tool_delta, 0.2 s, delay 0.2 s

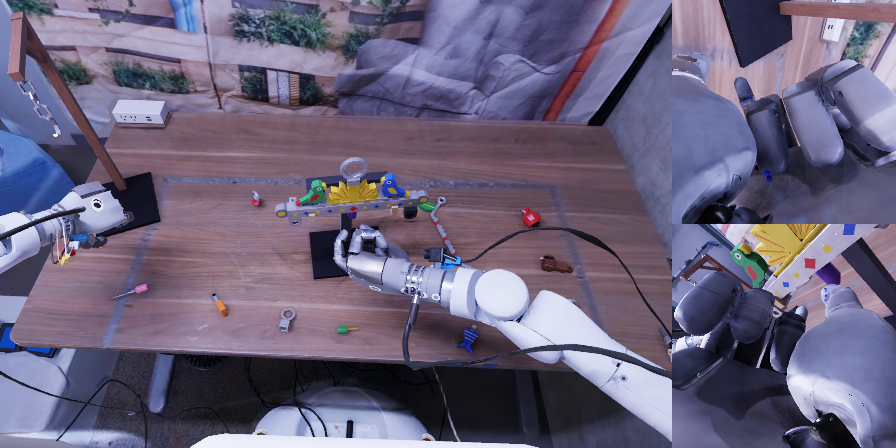R 33 663 453, -28 3 96, 96 0 28, 25, tips -49 -147 239, -45 -177 238, -19 -135 143, 4 -133 146, 21 -137 140. L -471 745 511, -50 77 40, 50 -12 86, 29, tips -81 147 216, -80 184 217, -35 141 113, -14 141 110, 7 145 107. Camera 881, 0 81 58, 100 0 0

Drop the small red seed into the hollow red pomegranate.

R500500500500500500503t500500500i500500500m500500500r500500500 L508470549498511508503i500500500r500500500l500500500
